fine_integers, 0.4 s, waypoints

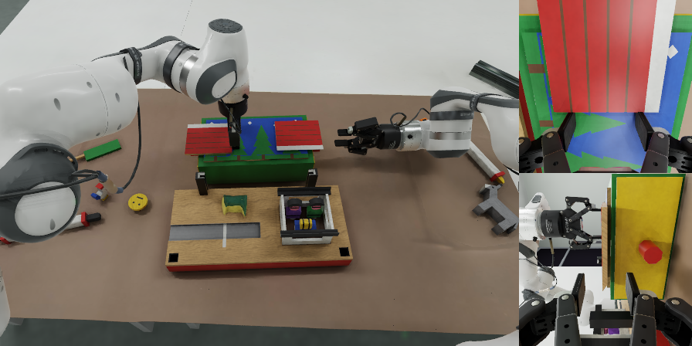R 638 -219 100, -8 100 0, 0 0 -100, 44. L 626 81 103, 0 0 -100, 100 8 0, 71. Camera -2 -10 827, 57 2 -82, 4 -100 0
63819,-21899,10011,-15723,-574,642,4384,62554,8064,10298,21303,23076,-15,7072

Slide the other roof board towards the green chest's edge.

63823,-21926,9990,-15739,-582,647,4440,62631,7562,12823,21301,23074,-19,6999
